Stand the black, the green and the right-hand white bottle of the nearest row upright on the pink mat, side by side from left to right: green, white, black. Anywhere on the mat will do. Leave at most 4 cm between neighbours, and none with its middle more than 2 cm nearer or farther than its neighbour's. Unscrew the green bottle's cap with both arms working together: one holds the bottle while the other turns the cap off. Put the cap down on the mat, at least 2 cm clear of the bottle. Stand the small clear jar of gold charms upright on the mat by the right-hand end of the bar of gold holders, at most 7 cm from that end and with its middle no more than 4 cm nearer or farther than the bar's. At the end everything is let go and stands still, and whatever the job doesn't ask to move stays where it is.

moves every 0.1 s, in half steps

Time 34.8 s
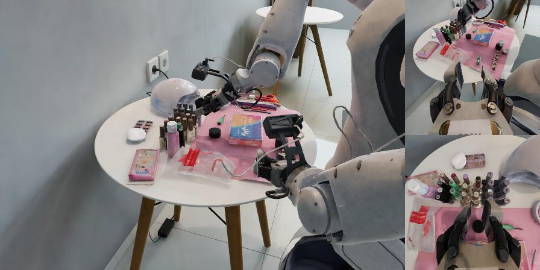C531 R496623483422560517522500598024e574518503 L536614409479525594597496523041e569534305

R493512501
R494514500
R496514498
R494514500
R494514500
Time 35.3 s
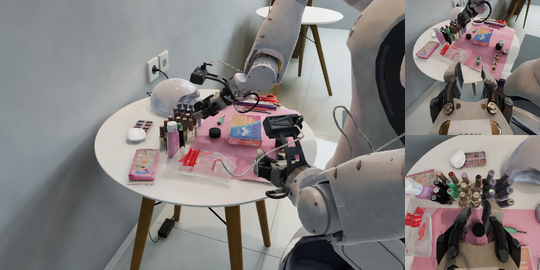C531 R495627483422560517522500598024e572521502 L536614409479525594597496523041e569534305

R497508500
hold
hold
hold
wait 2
R500500500501500502476
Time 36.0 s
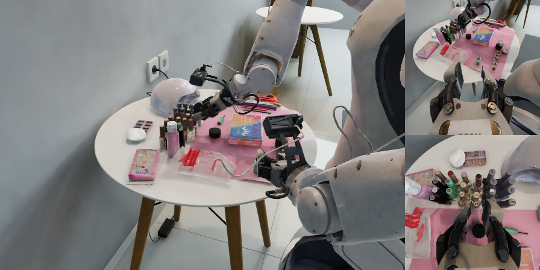C531 R495627483422560517522500598018e572522502 L536614409479525594597496523041e569534305

R500500500501500502476
R501502502502500499487
R501502502500502497488
R501502502500502500488
R504488499
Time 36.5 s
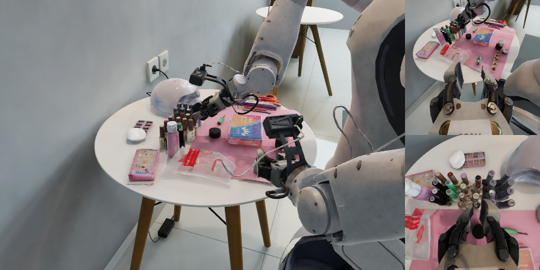C531 R495627483422559518522500597013e572521502 L536614409479525594597496523041e569534305

R506476498
R517450486500492500490
R527428477500484500490
R537444463498474501490
R545470454498466504490e529470525
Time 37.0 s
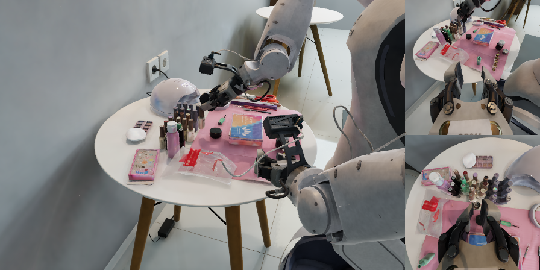C531 R502617477420560506507499600013e579511503 L536614409479525594597496523041e569534305

R555494453500464500490e522484526
R552498456500466500490
R549498456500466500490
R550498457500464500490
R550498457500464500490
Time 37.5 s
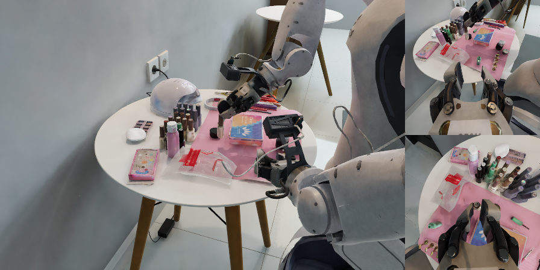C531 R516617464423560478472500596013e582508506 L536614409479525594597496523041e569534305

R550498460500466500490e513492512
R550498457500466500490e510494512
R549498456498466501490
R549498456498464501490
R549498456500464500490
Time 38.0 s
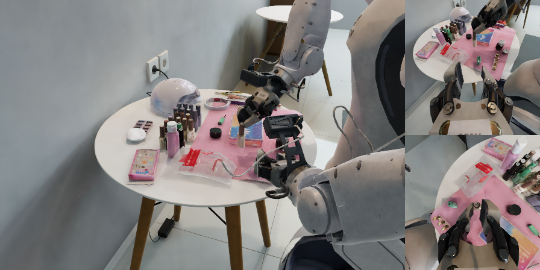C531 R530617452435560453442501581013e584506507 L536614409479525594597496523041e569534305

R547498457501466502490
R546498458501466502490e501500502
R526500475500480500490e501502510
R517508480498486501490
R520518475498482501490
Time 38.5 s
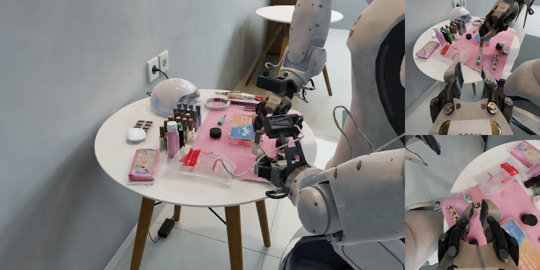C531 R539619444448560439424500565013e584506506 L536614409479525594597496523041e569534305

R521522479500484500490
R512516487500490500490
R503516492
R497518497
R497516500
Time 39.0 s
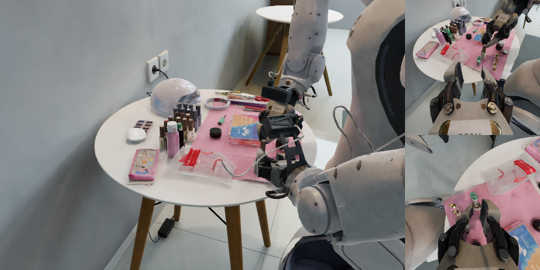C531 R542624442452560436420500560013e580510504 L536614409479525594597496523041e569534305

R496514501e489518509
R494512500e491518511
R494512500
R496512498
R496506501
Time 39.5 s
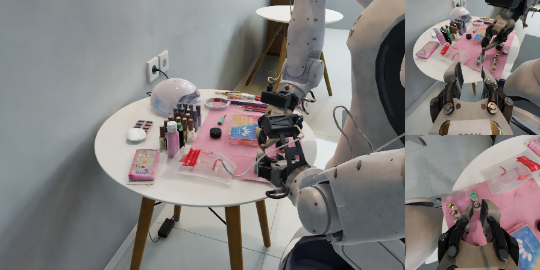C531 R542627442452560436420500560013e578513505 L536614409479525594597496523041e569534305

R497504503
R497504503
R497504503
R500504503
R500504503
R498504504
R498504504
R500504503
R500504503
R498504504
R498504504
R500504503
R500504503500500500514
R498504504500500500510
R497502503503500500507
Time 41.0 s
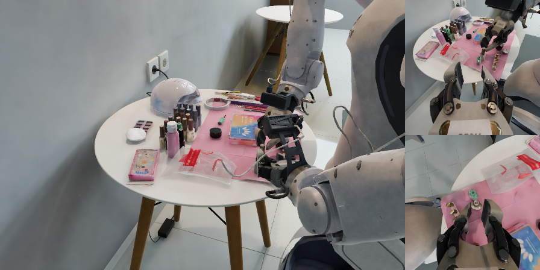C531 R542628442452560436420500560022e577514505 L536614409479525594597496523041e569534305

R496496498
R497494497
hold
R500486500
R500474500
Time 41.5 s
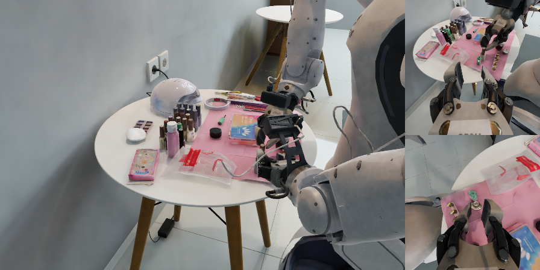C531 R542626442452560436420499560022e578512505 L536614409479525594597496523041e569534305

R484452509498510501500
R469438516498520501500
R450456519498528501500
R439482518498534501500e505510527
R435496519500536500500e489526528
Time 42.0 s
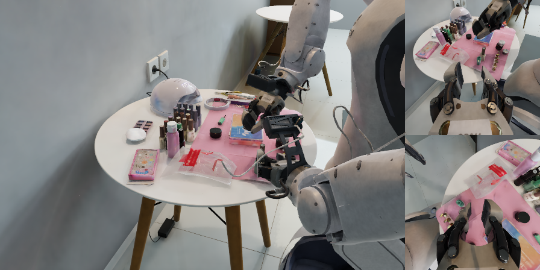C531 R530617447438560450437499577022e583508509 L536614409479525594597496523041e569534305

R438500517499536498500
R436500518498536501500
R436502518498536501500
R436502515499536498500
R436502515500536500500e475542508
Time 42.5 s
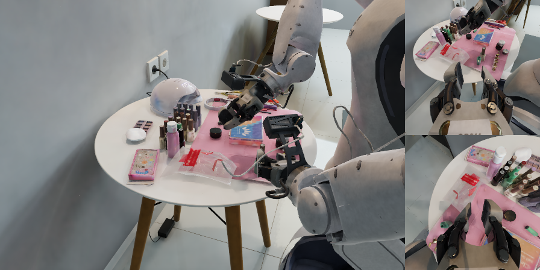C531 R514618453424560475467499594022e579515510 L536614409479525594597496523041e569534305

R435500516498536501500e474546509
R438504517496536498500
R461500507498520501500
R466500503498516501500
R462504511499522498500
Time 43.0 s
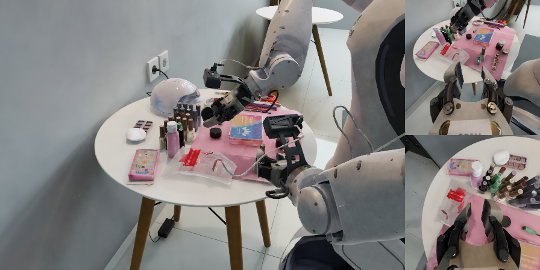C531 R501618457420560494492499600022e574522510 L536614409479525594597496523041e569534305

R458500510498522501500
R479500503500512500500
R483502502500510500500
R480502504500512500500
R480502504500512500500e492496470
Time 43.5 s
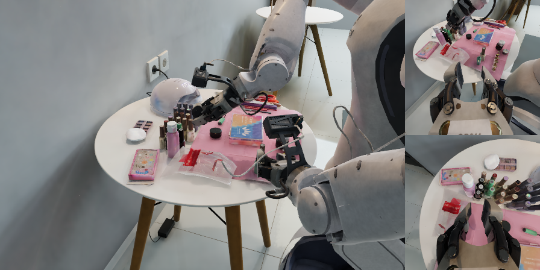C531 R495618458420560504505500600022e571526507 L536614409479525594597496523041e569534305

R484500503500510500500e495488467
R484498506501506502500
R482498507500508500500
R485502507500508500500
R487502503500506500500e498494476
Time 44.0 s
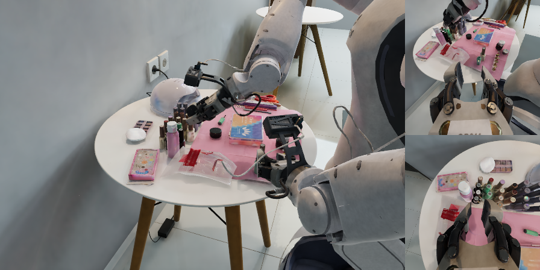C531 R491619459421560510512500599022e570525502 L536614409479525594597496523041e569534305

R494502500e499492477
R496496501
hold
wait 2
R496506501
R491512502
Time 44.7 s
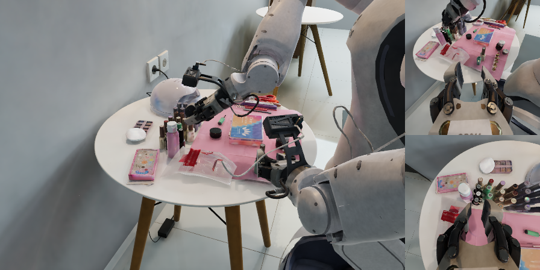C531 R490619460420560511513500599022e569525499 L536614409479525594597496523041e569534305

R489524502
R489528502
R491526502
R494518502
R497516500
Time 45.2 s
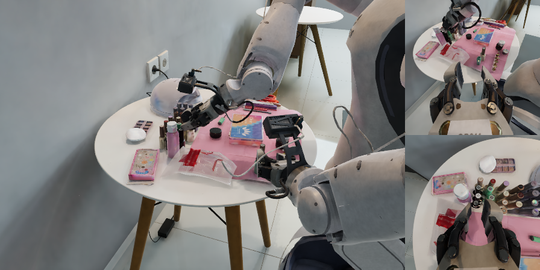C531 R487623460420560511513499599022e568529498 L536614409479525594597496523041e569534305

R497516500
R497516500
R497516500
R496518498
R499512498
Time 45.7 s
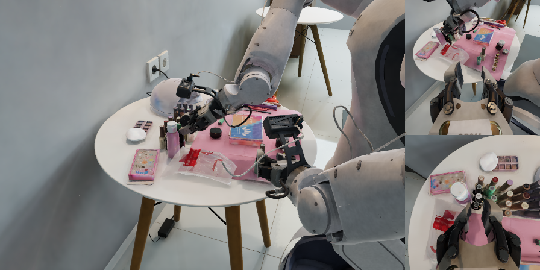C531 R486627460421560511513499599022e567531497 L536614409479525594597496523041e569534305

R500506500
hold
hold
R502504499
R502504499
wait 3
